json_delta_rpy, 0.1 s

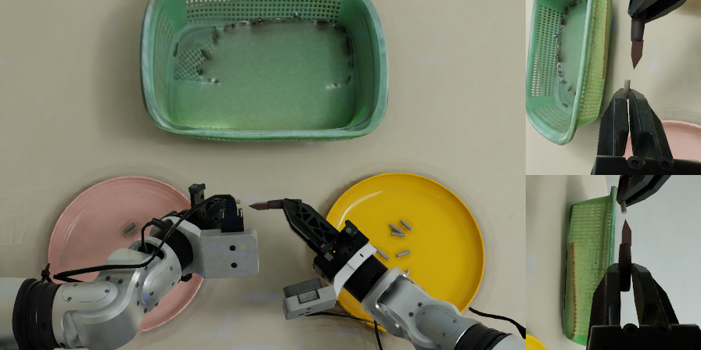R 302 -25 100, 62 78 -5, 7 2 100, 11. L 297 47 104, 66 -42 -62, -72 -14 -68, 4. Camera 81 -18 927, 30 3 -95, 11 -99 0

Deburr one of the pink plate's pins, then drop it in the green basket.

{"right": {"grip": 0.00}, "left": {"position": {"x": 15.9, "y": 5.4, "z": 2.2}, "rotation": {"roll": -0.7, "pitch": 0.6, "yaw": 0.5}, "grip": 0.00}}
